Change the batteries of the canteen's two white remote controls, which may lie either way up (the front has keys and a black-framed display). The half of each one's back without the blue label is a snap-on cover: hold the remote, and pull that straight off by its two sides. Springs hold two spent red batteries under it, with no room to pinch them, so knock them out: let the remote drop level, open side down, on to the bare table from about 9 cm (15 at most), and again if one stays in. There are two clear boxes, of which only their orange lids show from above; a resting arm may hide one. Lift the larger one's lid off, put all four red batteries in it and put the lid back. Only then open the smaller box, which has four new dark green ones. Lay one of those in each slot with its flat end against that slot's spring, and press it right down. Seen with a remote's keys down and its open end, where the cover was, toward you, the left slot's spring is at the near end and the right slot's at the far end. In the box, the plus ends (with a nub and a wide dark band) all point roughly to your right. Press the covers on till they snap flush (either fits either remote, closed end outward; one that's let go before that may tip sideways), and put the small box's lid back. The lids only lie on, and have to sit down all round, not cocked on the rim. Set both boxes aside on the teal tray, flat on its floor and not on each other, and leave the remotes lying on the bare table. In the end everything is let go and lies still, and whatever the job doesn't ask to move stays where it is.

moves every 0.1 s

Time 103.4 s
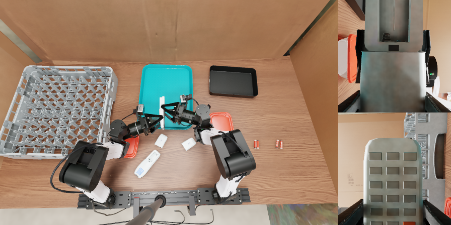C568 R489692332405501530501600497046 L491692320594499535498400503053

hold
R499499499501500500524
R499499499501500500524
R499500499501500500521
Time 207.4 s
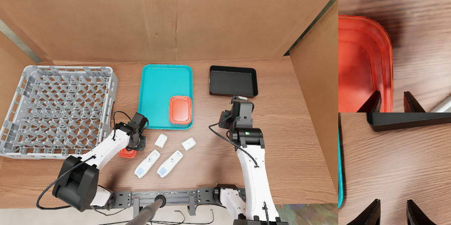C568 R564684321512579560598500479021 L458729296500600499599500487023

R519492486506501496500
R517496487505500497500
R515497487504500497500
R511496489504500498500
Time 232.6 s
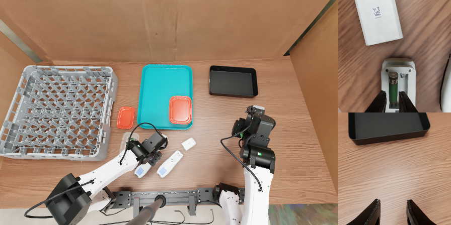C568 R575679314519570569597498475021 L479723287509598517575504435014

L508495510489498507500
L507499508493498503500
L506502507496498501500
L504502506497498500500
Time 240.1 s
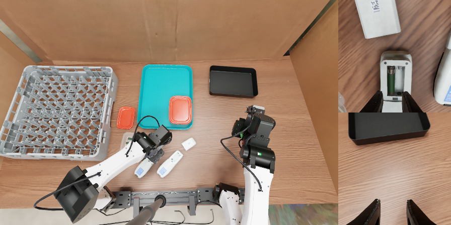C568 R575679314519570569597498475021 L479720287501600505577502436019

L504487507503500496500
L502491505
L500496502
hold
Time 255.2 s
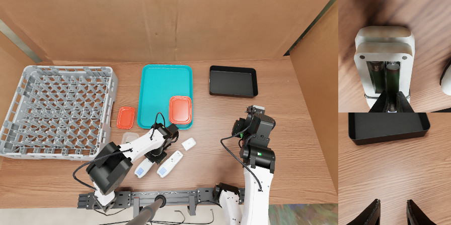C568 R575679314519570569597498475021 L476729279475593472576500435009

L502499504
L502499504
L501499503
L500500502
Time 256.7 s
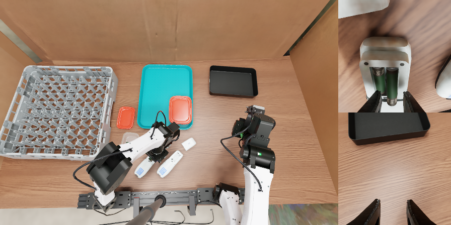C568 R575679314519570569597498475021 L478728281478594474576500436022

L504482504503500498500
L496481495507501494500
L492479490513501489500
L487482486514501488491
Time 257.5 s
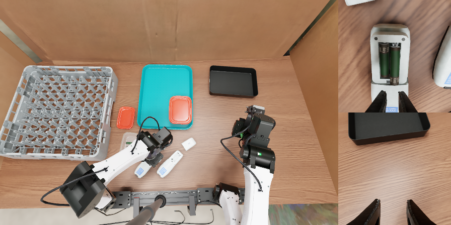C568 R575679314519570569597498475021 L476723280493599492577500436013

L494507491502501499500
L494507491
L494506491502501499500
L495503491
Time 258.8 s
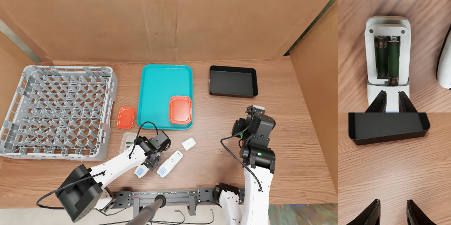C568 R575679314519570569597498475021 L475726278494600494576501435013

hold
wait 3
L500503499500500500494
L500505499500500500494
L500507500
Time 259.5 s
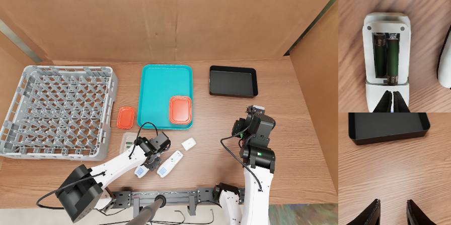C568 R575679314519570569597498475021 L474726277494600494576501435005

L501507501
L501506501
L500504501
L501503501
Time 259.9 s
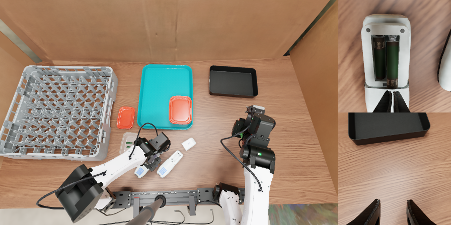C568 R575679314519570569597498475021 L474727277495600495576501435005

L501503501
L501503501
L501503501
L500503500
L500503500
L500503500
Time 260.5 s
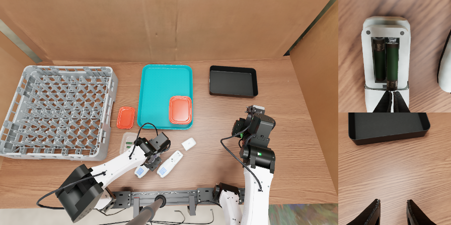C568 R575679314519570569597498475021 L475727277495600495576501435005

L499503499
hold
hold
L499502499
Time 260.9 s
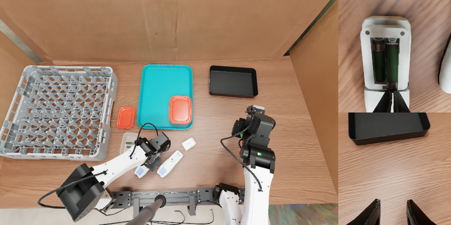C568 R575679314519570569597498475021 L475728277495600495576501435005

L498504499
L498505501
L498505503500499501500
L499505504
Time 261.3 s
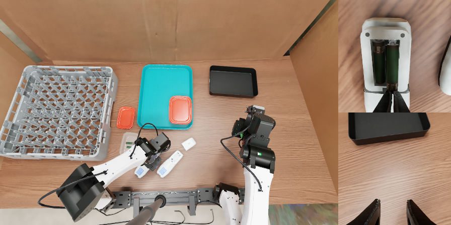C568 R575679314519570569597498475021 L475728277495600495576501435005

L499505504
L500506505
L501507506
L503503509501499498496
L504500510503499496500
L503497509504500496500
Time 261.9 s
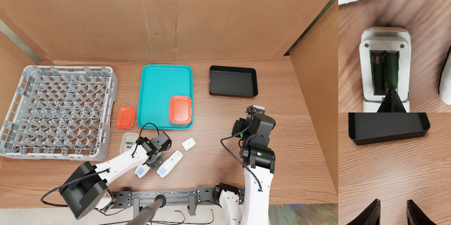C568 R575679314519570569597498475021 L476729279496600496576501436000

L503497508503500496500
L500499505502500497500
L498502503
L495504500500500500500
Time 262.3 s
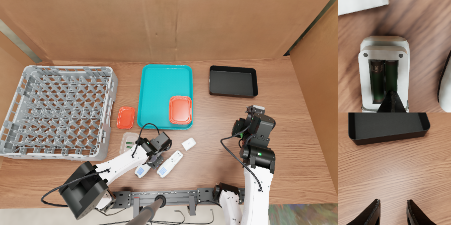C568 R575679314519570569597498475021 L477730280498600499576501436000

L493503499499500501500
L492504498498500501500
L491507496497500502500
L490508495497500503500
L490508495497500503500
L490508495497500503500
L490507495497500503500
L490507495497500503500
L490507496497500503500
L490507495497500503500
L490507495497500503500
L490507495497500503500
L501495502501500499500
L512482508504501495500
L511476508504500495500
L510471508504500495500
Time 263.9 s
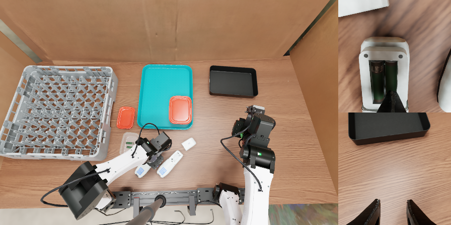C568 R575679314519570569597498475021 L478730280498600499576501436000

L506460506502500498520
L503452504499500501520
L506461507501500499513
L509474509504500496500
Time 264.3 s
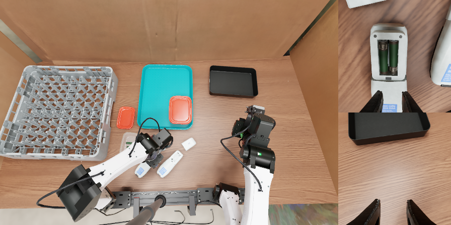C568 R575679314519570569597498475021 L477721280494600495576501435019

L506484507503500496500
L505486505503500497500
L505486506503500496500
L506486506503500496500
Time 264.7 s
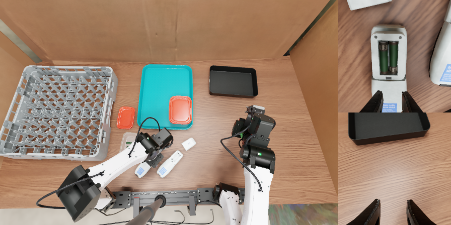C568 R575679314519570569597498475021 L477719280495600496576501435019

L505488505503500497500
L503492503
L501497501
hold
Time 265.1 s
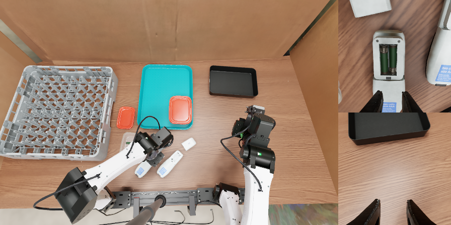C568 R575679314519570569597498475021 L478717281497600498576501435019

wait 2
L496499502500492500500
L492498504500484500500
L489498506500477499500
L487498507500474500500
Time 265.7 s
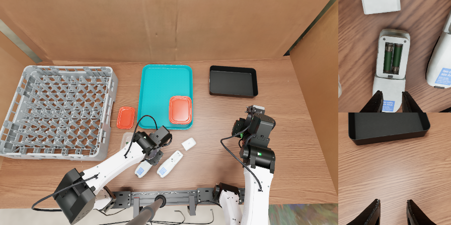C568 R575679314519570569597498475021 L477716282498600499584501446019

L486500506500472500500
L486501505499472500500
L486501505499471500500
L485502503499471500500
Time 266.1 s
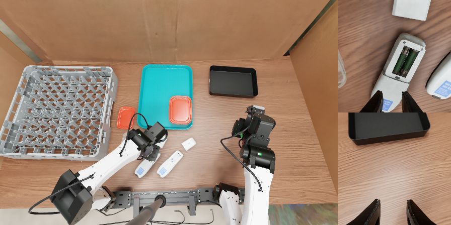C568 R575679314519570569597498475021 L474715285499600500595501470019

L485502502498471501500
L484503501498471501500
L484504501498471501500
L484503502498471500500
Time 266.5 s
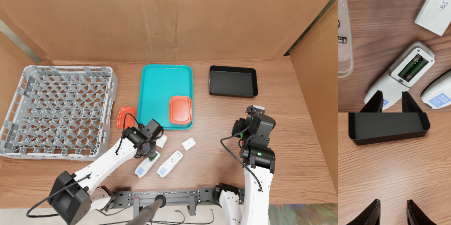C568 R575679314519570569597498475021 L471713287499600501600501497019

L483504501498471501500
L483505500497471501500
L484505500497471501500
L483505500497470501500
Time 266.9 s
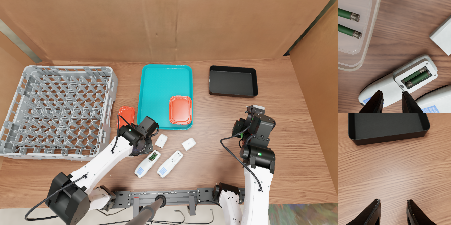C568 R575679314519570569597498475021 L467713289499600501598500521019

L484504500497470500500
L484504500497471500500
L484504500497471500500
L485504499497471500500
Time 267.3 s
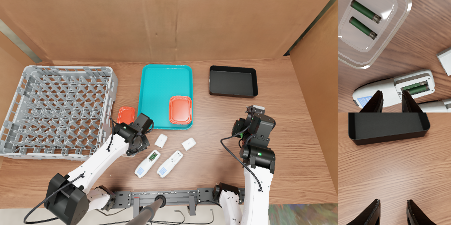C568 R575679314519570569597498475021 L463712291499600501586500551019

L486504499497471500500
L486504500498471500500
L486504500498471500500
L486503500498471499500
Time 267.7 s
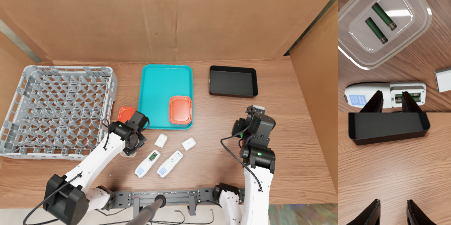C568 R575679314519570569597498475021 L459712293499600501569500572019

L485503500497471499500
L485503500497471500500
L487503500497471499500
L488503502498471499500
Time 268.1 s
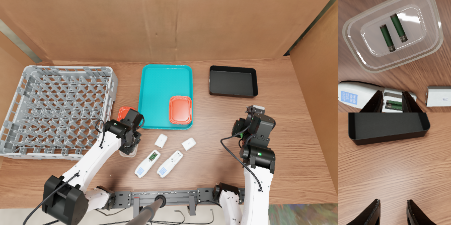C568 R575679314519570569597498475021 L455711294499600501550500587019

L488504502498472499500
L489505502498473499500
L491510502498478499500
L493515501498482499500
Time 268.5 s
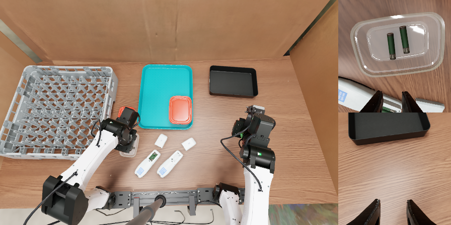C568 R575679314519570569597498475021 L452711295499600501526500596019

L495516498498487499500
L496519495496492500500
L495521492495495500500
L496522493495496500500
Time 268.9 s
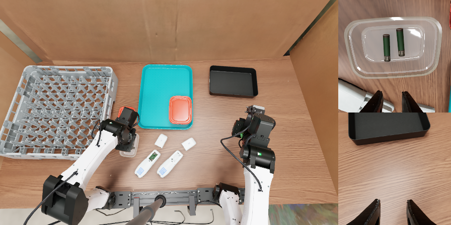C568 R575679314519570569597498475021 L452713296500600503518497598019

L495523492495497500500
L496524492494497501500
L495524491494498501500
L495523491494498501500
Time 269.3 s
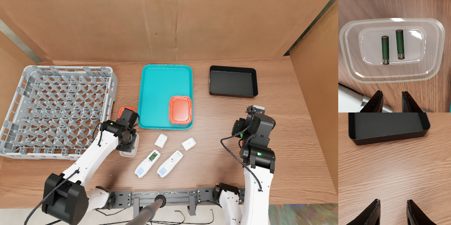C568 R575679314519570569597498475021 L452716297500600504517496599019

L495520491494498501500
L495517491494498501500
L496516491494498501500
L495516491494498501500
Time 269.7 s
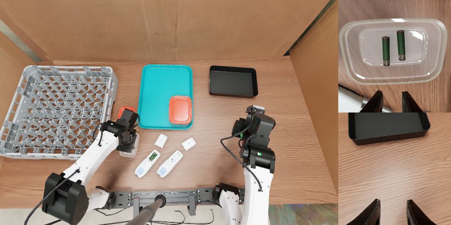C568 R575679314519570569597498475021 L452717296500600503516497599019

L495516492494498501500
L496512493495499500500
L499507496
L501503498
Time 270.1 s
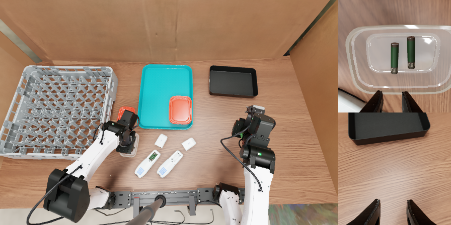C568 R575679314519570569597498475021 L450720294499600499515501599019

L501502499
hold
hold
hold
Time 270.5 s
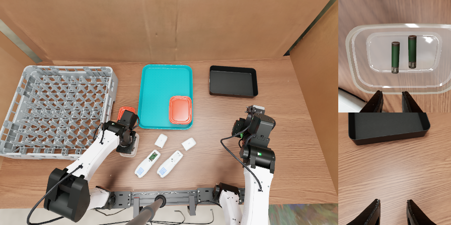C568 R575679314519570569597498475021 L451720294500600498515502599019

hold
L500512500
L501521500
L500521497
L500518496
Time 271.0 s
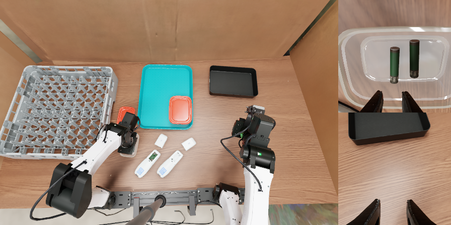C568 R575679314519570569597498475021 L451726294500600499515501599019

L501515499500501501500
L501515499
L500512498
L500510498
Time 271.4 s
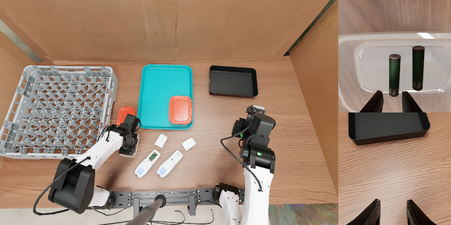C568 R575679314519570569597498475021 L451731294500600499514501599019

L500508499
L501508499
L500508499
L500508499
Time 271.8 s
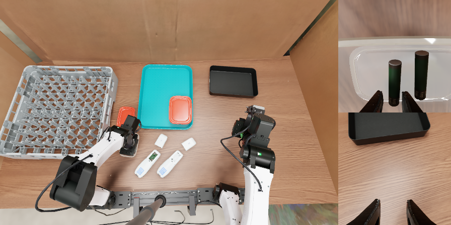C568 R575679314519570569597498475021 L451734294500600499514501599019

L500505499
L500502499
L501500500
hold
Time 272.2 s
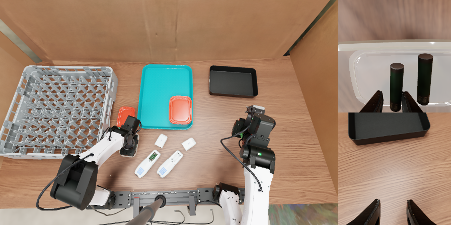C568 R575679314519570569597498475021 L451735294500600498514502599019

L501500501501502501480
L500500501501501501480
L500500500500501501491
L500500500500501501492
L500500500500501501492
L502493507503501500492
L505485513506501499492
L504480513506501499492
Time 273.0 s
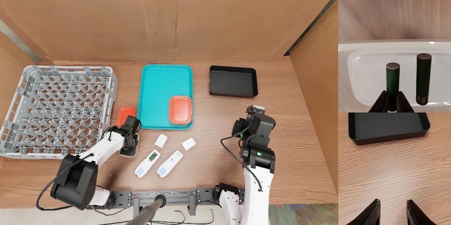C568 R575679314519570569597498475021 L451735294500600499514501599009

L505474513506501498492
L508461512505504498492
L510452511505507498492
L516456510505513497492
